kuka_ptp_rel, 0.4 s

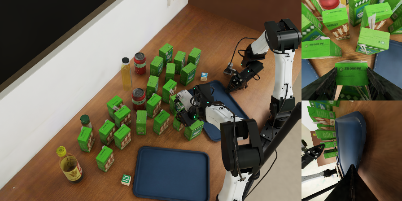R joints -45 125 57 -58 -56 -43, 251 -304 20, 34 81 -48, -17 -44 -88, 0. L joints -47 104 63 -18 -20 -28, 339 -19 93, 58 -11 -81, -20 -98 -1, 56. Camera 78 580 1101, 33 -47 -82, -82 -58 0

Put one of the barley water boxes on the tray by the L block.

L: PTP_REL {A1 -0.57, A2 -2.27, A3 3.98, A4 -4.38, A5 -0.41, A6 -0.10}
L: GRIP(31.4)
